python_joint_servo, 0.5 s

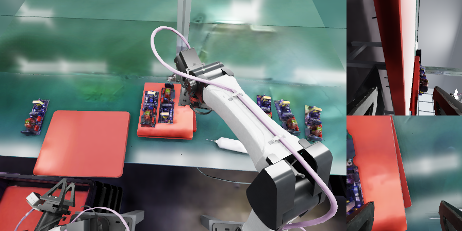R joints 27 112 99 -60 15 32, 413 -68 161, 36 -10 -93, -14 -99 5, 64. L joints 104 137 40 -62 68 70, 123 380 25, 98 -12 -14, 14 -2 99, 56. Camera 91 0 696, 44 2 -90, 5 -100 0
right.servo_j([0.468, 1.963, 1.728, -1.046, 0.255, 0.562])
right.gripper.move(0.064)
left.servo_j([1.815, 2.386, 0.703, -1.081, 1.179, 1.217])
left.gripper.move(0.056)

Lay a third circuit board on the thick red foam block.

right.servo_j([0.263, 1.844, 1.527, -0.923, 0.141, 0.326])
right.gripper.move(0.065)
